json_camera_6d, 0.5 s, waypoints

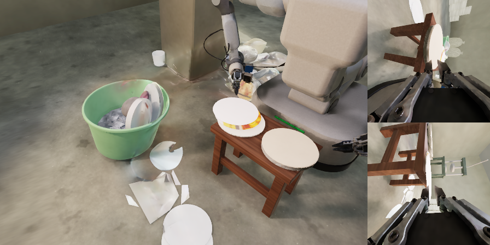R 259 -147 1205, -13 72 -68, -2 -69 -72, 14. L 541 89 880, -86 13 49, -40 -78 -49, 15. Camera 698, 0 -76 -65
{"right": {"position": [0.259, -0.147, 1.205], "rotation": [0.991, 0.080, -0.105, -0.021, -0.690, -0.724], "gripper": 0.014}, "left": {"position": [0.541, 0.089, 0.880], "rotation": [-0.313, 0.617, -0.722, -0.397, -0.775, -0.491], "gripper": 0.015}}

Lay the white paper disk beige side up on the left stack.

{"right": {"position": [0.247, -0.122, 1.199], "rotation": [0.992, 0.085, -0.096, 0.001, -0.754, -0.657], "gripper": 0.013}, "left": {"position": [0.541, 0.089, 0.880], "rotation": [-0.313, 0.616, -0.723, -0.396, -0.776, -0.491], "gripper": 0.015}}
